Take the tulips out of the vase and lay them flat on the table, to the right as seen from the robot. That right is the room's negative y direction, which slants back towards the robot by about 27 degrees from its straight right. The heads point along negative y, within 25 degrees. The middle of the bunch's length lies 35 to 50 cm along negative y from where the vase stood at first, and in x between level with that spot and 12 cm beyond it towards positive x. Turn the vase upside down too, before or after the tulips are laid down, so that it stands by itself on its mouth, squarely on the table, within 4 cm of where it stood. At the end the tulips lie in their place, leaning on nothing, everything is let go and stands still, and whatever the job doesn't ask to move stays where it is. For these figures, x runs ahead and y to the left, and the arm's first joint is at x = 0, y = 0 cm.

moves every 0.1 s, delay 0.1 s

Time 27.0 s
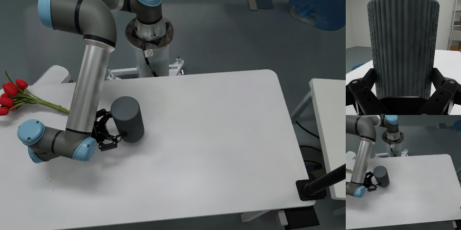C561 R462718364592500538462500592087

R499503500
R499503500
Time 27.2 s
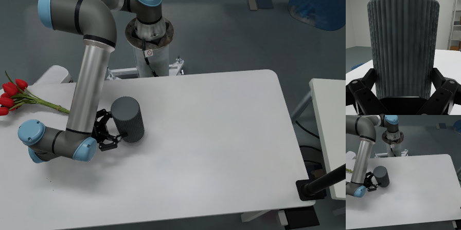C561 R462718364592500538462500592087

R500503500
R500502500
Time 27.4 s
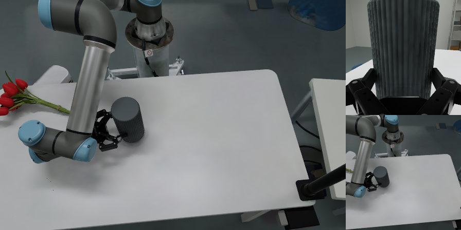C561 R462719364592499538462499592087

R500502500
R500503500
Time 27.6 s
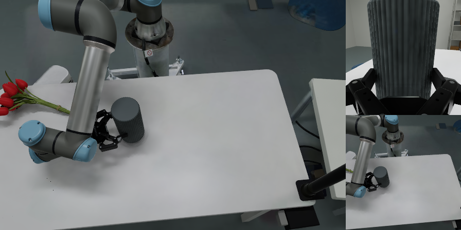C561 R462719364592500538462500592087

R500500500
hold
R500499500
hold
R500499500500500500514
hold
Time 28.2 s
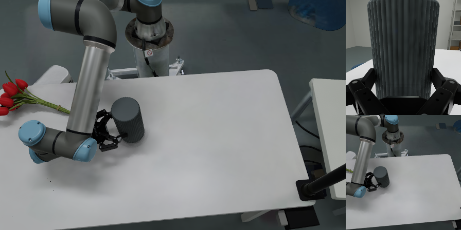C561 R462719364592499538462500592087

hold
hold
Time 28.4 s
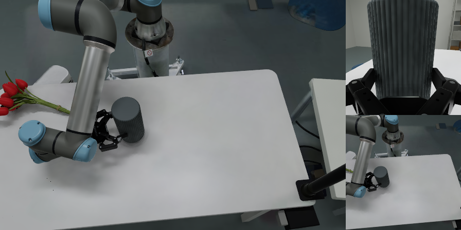C561 R462719364592499538462499592088

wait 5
R496496499
R493492497
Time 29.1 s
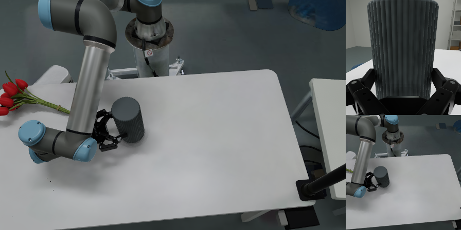C561 R462719364592500538462500592088

R483481494
R476474491
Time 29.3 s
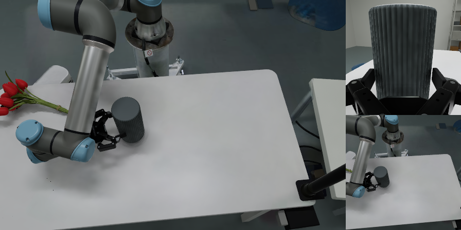C561 R460716363592500538462500592088

R467466488
R464462487
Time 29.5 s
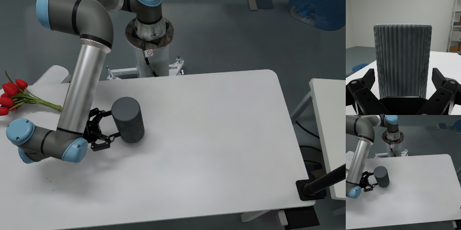C561 R455709361592500538462500592088

R468467489
R475475491
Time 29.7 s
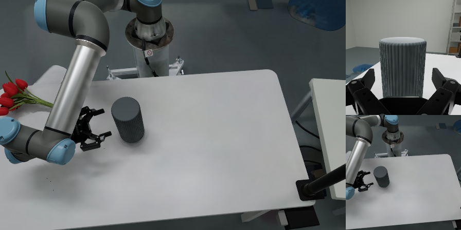C561 R448702358592500538462500592088

R487489496
R494497498
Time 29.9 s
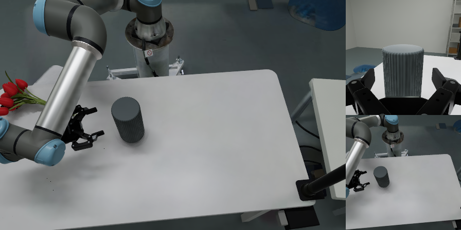C561 R445699357592500538462500592088

R499503501
R500502500
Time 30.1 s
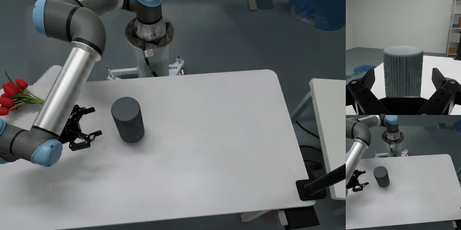C561 R445699357592500538462500592088

R500502500
R500502500
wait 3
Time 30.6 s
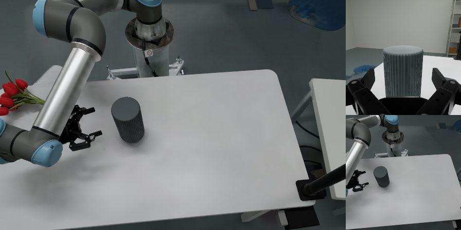C561 R445699357592500538462500592088

hold
hold
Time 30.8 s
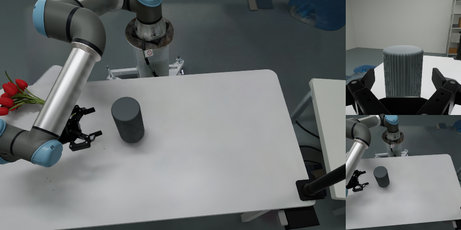C561 R445699357592500538462500592088

hold
hold
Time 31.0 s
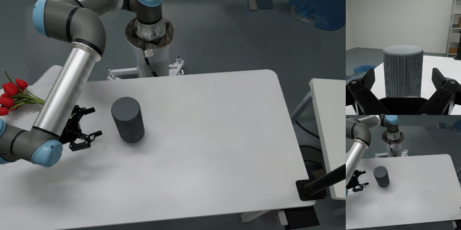C561 R445699357592500538462500592088

hold
hold
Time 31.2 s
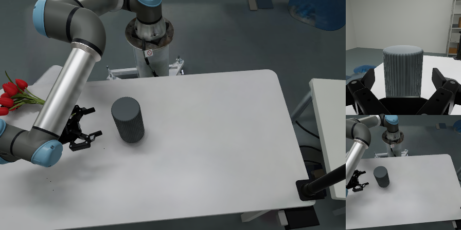C561 R445699357592500538462500592088

hold
hold
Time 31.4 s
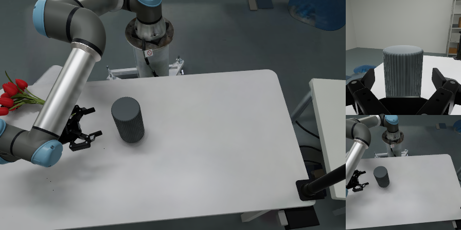C561 R445699357592500538462500592088

hold
hold
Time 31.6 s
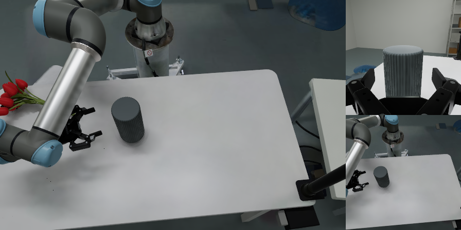C561 R445699357592500538462500592088

done
